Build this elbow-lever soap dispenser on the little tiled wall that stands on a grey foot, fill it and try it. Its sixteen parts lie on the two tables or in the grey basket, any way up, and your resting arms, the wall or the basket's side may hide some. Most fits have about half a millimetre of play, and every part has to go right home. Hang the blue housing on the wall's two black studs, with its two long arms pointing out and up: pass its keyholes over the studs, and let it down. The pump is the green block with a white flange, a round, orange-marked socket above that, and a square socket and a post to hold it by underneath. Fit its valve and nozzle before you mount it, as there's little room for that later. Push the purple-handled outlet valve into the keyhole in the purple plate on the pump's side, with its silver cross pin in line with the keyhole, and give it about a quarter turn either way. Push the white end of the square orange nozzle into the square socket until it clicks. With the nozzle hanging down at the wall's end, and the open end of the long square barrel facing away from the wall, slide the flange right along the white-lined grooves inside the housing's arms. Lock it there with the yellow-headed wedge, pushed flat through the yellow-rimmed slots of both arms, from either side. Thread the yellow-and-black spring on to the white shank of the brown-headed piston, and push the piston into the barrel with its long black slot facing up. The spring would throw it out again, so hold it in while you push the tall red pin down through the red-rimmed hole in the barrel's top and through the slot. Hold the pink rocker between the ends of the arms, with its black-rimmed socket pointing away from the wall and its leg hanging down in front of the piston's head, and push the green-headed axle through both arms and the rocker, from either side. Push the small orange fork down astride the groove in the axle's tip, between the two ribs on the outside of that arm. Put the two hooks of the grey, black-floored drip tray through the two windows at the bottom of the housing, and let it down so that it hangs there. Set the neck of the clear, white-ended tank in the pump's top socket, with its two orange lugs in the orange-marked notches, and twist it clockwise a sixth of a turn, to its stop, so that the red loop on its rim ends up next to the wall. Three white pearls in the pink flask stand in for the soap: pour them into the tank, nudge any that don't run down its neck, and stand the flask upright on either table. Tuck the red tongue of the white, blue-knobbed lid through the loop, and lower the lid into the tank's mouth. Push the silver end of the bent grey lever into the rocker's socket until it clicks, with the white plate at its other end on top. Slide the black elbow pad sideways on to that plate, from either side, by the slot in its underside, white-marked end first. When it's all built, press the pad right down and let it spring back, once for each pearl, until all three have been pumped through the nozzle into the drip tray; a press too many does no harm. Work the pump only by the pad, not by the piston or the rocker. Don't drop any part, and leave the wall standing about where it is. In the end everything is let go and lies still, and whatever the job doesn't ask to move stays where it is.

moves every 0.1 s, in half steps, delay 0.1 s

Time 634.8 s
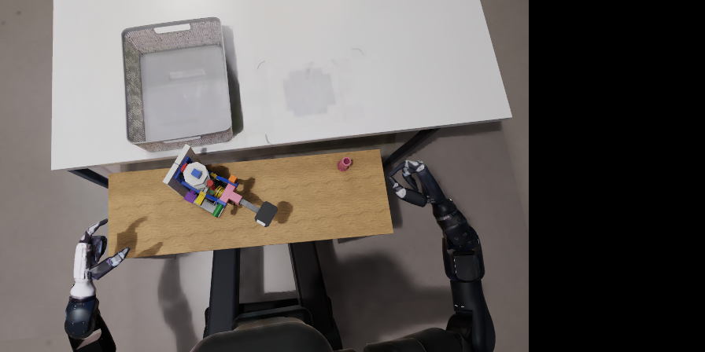C577 R570715296405470504517460590000e612731205 L411722261583492555446467577069e414746162

R517530482492506503500
R518518486496506499500
R516514488e478520483
R513512490498504500500e474524486
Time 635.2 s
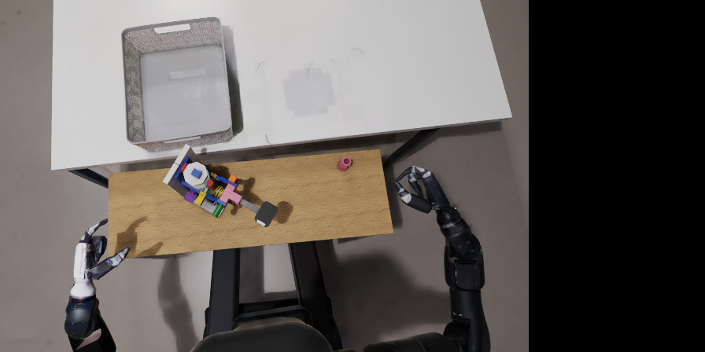C577 R574717293405470508520462590000e610733201 L411722261583492555446467577069e414746162

R505518493496504503500
R505518493496504501500
R511514491496504499500
R509512493e481516493
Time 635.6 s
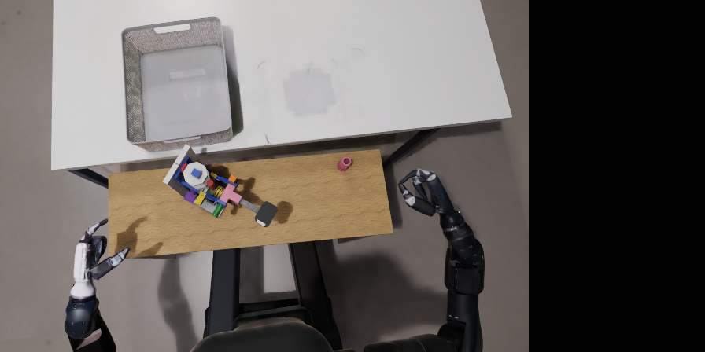C577 R576718292406469511523463590000e607736200 L411722261583492555446467577069e414746162

R503510494e480518497
R494512497
R492510499
R496506499
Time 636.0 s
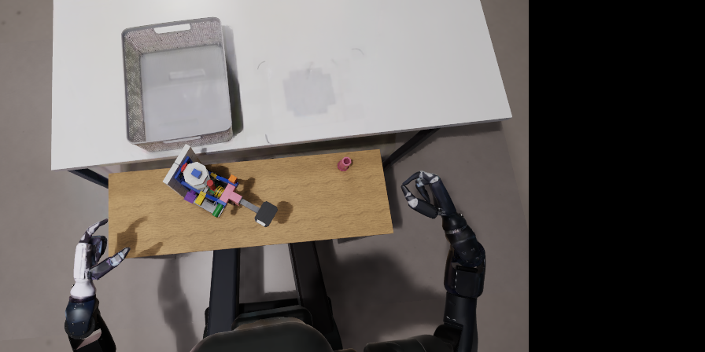C577 R577719292406469512524464590000e606737199 L411722261583492555446467577069e414746162

R498506500
R498504500
hold
hold
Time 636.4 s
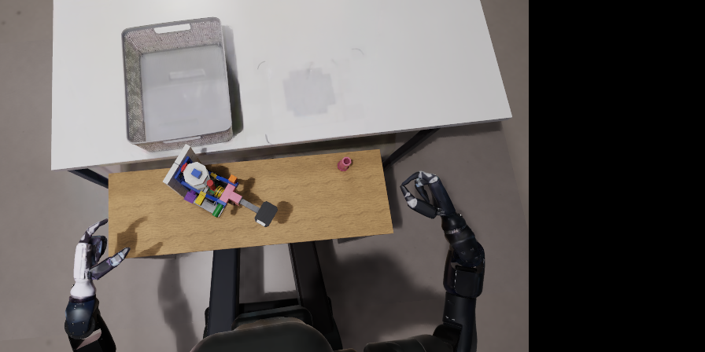C577 R577720292406469512523464590000e606738199 L411722261583492555446467577069e414746162

hold
hold
hold
hold
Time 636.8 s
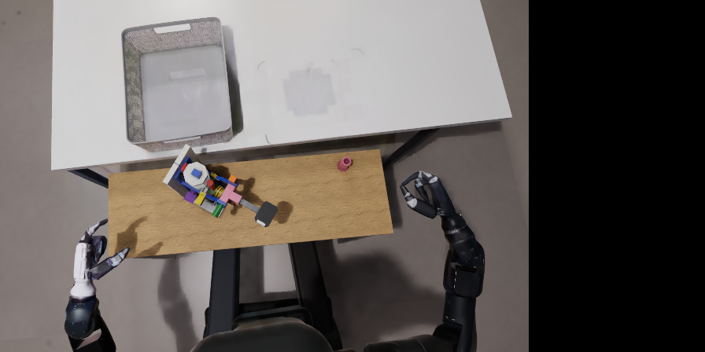C577 R577720292406469512523464590000e606738199 L411722261583492555446467577069e414746162

hold
hold
hold
hold
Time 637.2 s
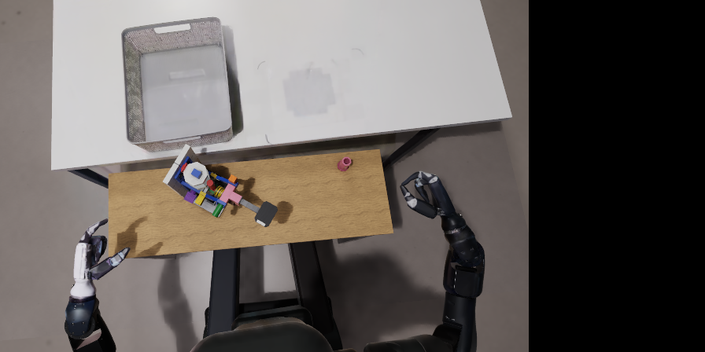C577 R577720292406469512523464590000e606738199 L411722261583492555446467577069e414746162

hold
hold
hold
hold
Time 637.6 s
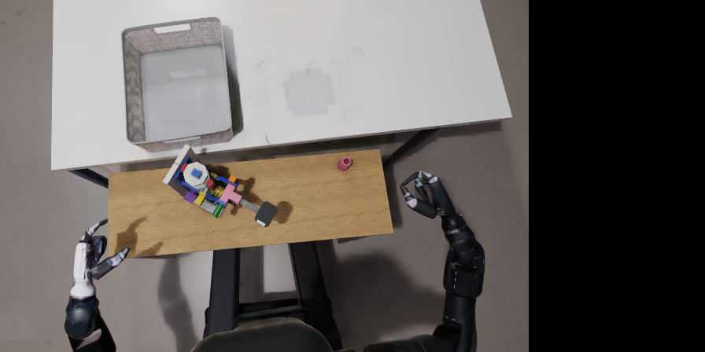C577 R577720292406469512523464590000e606738199 L411722261583492555446467577069e414746162

done
